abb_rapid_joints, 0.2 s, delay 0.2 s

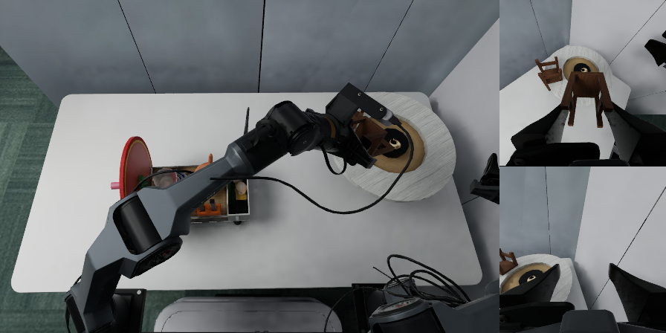R joints -72 53 -30 92 49 -119, 234 -498 318, 91 -37 -19, -33 -92 20, 85. L joints -55 123 -124 -8 49 -5, 308 -206 290, 29 -67 -68, -79 -57 22, 60. Camera 2 12 837, 41 -2 -91, -1 -100 1
T_ROB_R: MoveAbsJ [-72.1,53.3,-30.1,92.0,49.2,-119.3], vmax, fine, tool0;
T_ROB_R: g_MoveTo 85.3;
T_ROB_L: MoveAbsJ [-55.3,122.6,-124.2,-7.8,48.6,-4.8], vmax, fine, tool0;
T_ROB_L: g_MoveTo 60.1;

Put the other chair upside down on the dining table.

T_ROB_R: MoveAbsJ [-62.7,56.8,-34.4,84.8,44.8,-112.9], vmax, fine, tool0;
T_ROB_R: g_MoveTo 86.4;
T_ROB_L: MoveAbsJ [-53.1,121.2,-120.8,-13.4,47.8,-32.2], vmax, fine, tool0;
T_ROB_L: g_MoveTo 18.5;
